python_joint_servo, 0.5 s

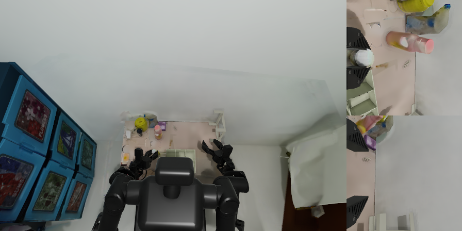R joints 38 -5 -27 -155 -31 54 21, 365 -237 268, 82 36 -44, 27 -93 -26, 81. L joints 40 17 2 -148 30 53 3, 311 127 157, 66 -36 -65, -26 -93 26, 26. Camera -82 7 1464, 47 0 -88, 3 -100 2
right.servo_j([0.667, -0.088, -0.463, -2.700, -0.540, 0.937, 0.368])
right.gripper.move(0.081)
left.servo_j([0.702, 0.298, 0.043, -2.587, 0.532, 0.928, 0.045])
left.gripper.move(0.026)

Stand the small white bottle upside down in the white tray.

right.servo_j([0.745, -0.090, -0.323, -2.636, -0.629, 0.732, 0.289])
left.servo_j([0.579, 0.203, 0.088, -2.594, 0.670, 1.032, 0.030])
left.gripper.move(0.000)
